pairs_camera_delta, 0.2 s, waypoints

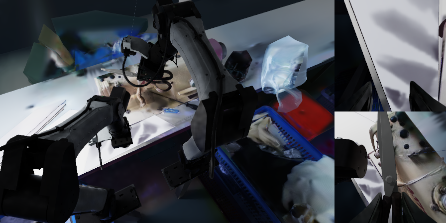R -85 -119 582, -60 38 71, 9 -84 53, 24. L -163 111 696, 0 51 86, -28 -83 49, 44. Camera 703, 0 -53 -85

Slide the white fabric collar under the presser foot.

R: position x=-3 y=+6 z=-13 rotation rx=-0.8 ry=-2.6 rz=+0.4 grip=-24 | L: position x=+0 y=+9 z=-2 rotation rx=-2.1 ry=-0.4 rz=-0.2 grip=-1
